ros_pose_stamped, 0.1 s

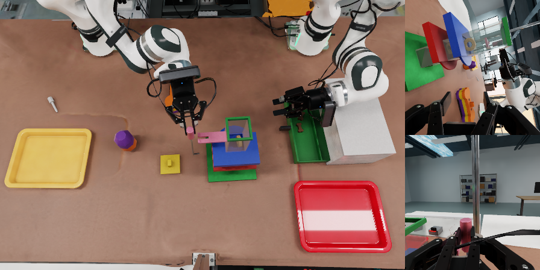R 590 -34 329, 98 18 -6, 18 -98 1, 22. L 459 264 227, 14 -97 -21, -22 -24 95, 62. Camera 874 25 1039, -35 -3 -93, -1 100 -2
right_pose: {position: {x: 0.5899, y: -0.0343, z: 0.3287}, orientation: {x: -0.726, y: -0.070, z: -0.681, w: 0.061}}
right_gripper: {position: 0.0221}
left_pose: {position: {x: 0.4591, y: 0.2643, z: 0.2267}, orientation: {x: 0.776, y: -0.045, z: 0.123, w: 0.617}}
left_gripper: {position: 0.0621}

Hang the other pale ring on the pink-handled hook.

right_pose: {position: {x: 0.5911, y: -0.0270, z: 0.3268}, orientation: {x: -0.723, y: -0.068, z: -0.685, w: 0.067}}
right_gripper: {position: 0.0004}
left_pose: {position: {x: 0.4590, y: 0.2642, z: 0.2267}, orientation: {x: 0.776, y: -0.045, z: 0.124, w: 0.617}}
left_gripper: {position: 0.0617}
